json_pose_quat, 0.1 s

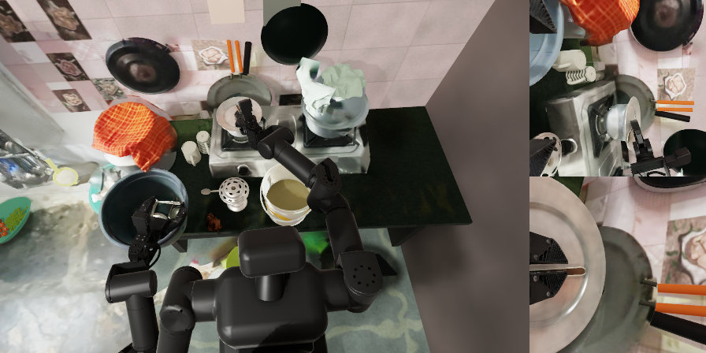R 781 77 267, 85 29 -44, 32 -95 -1, 9. L 372 334 306, 93 -25 -27, -26 -97 -1, 108. Camera -97 5 1289, 48 -1 -88, -6 -100 -2
{"right": {"position": [0.781, 0.077, 0.267], "rotation": [0.088, -0.837, -0.135, -0.523], "gripper": 0.009}, "left": {"position": [0.372, 0.334, 0.306], "rotation": [0.075, 0.790, -0.106, 0.600], "gripper": 0.108}}

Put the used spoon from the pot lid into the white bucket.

{"right": {"position": [0.775, 0.073, 0.280], "rotation": [0.088, -0.837, -0.135, -0.522], "gripper": 0.002}}
